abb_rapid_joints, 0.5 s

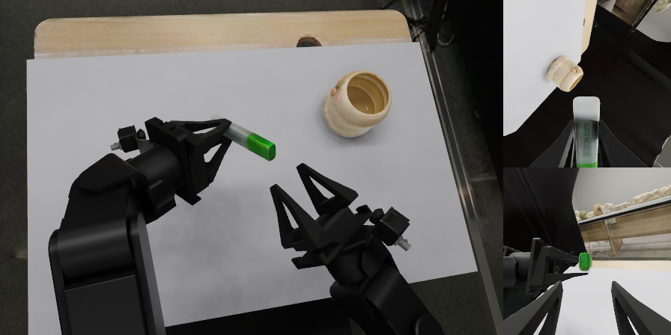R joints 0 0 16 -89 -18 14 0, 560 -21 208, 87 48 6, 48 -82 -31, 49. L joints 24 5 6 74 85 47 -56, 644 53 176, 49 -80 -33, 63 7 77, 22. Torso joints 60. Base. Camera 504 96 609, 20 -17 -97, -15 -98 14
T_ROB_R: MoveAbsJ [0.1,0.2,15.6,-88.8,-18.3,14.2,-0.4], vmax, fine, tool0;
T_ROB_R: g_MoveTo 49.1;
T_ROB_L: MoveAbsJ [24.0,4.9,5.7,74.1,85.1,47.3,-55.5], vmax, fine, tool0;
T_ROB_L: g_MoveTo 22.3;
Set_torso [60.0];
Set_base [0.0,0.0,0.0];

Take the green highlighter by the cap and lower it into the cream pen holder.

T_ROB_R: MoveAbsJ [-0.3,1.2,16.8,-88.7,-19.3,13.2,-0.7], vmax, fine, tool0;
T_ROB_R: g_MoveTo 49.7;
T_ROB_L: MoveAbsJ [23.6,6.0,6.4,75.3,85.3,47.8,-55.0], vmax, fine, tool0;
T_ROB_L: g_MoveTo 0.0;
Set_base [-0.3,0.0,0.0];
